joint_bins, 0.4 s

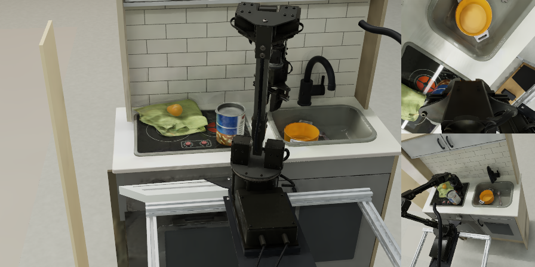R joints -19 -11 39 2 61 34, 209 -71 157, 1 2 -100, -82 -57 -2, 27. Camera -827 203 719, 85 -10 -52, -11 -99 0

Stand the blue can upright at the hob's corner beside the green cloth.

158 116 138 126 130 161 127
